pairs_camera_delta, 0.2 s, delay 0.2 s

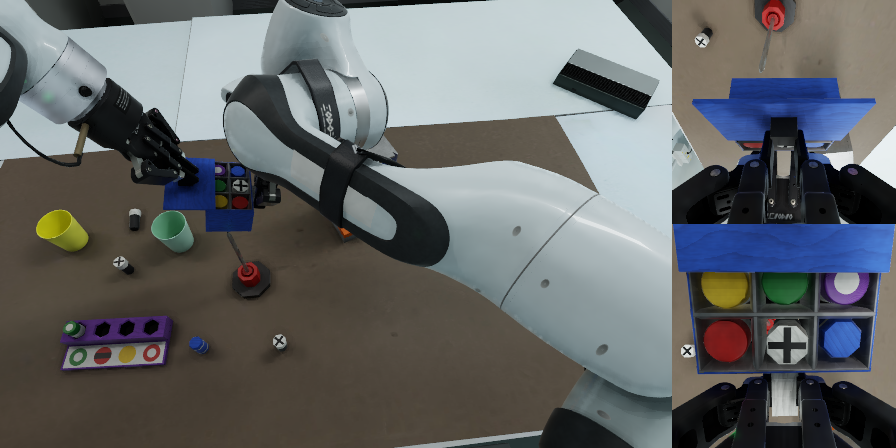R -135 -45 659, -34 55 76, -18 -83 52, 19. L -228 -78 578, 43 44 79, -18 -81 55, 18. Camera 810, 0 -51 -86

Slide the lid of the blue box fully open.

R: position x=+1 y=+0 z=-1 rotation rx=-0.1 ry=+0.0 rz=-0.1 grip=-19 | L: position x=-10 y=+6 z=+2 rotation rx=+1.4 ry=+3.2 rz=-2.0 grip=-18
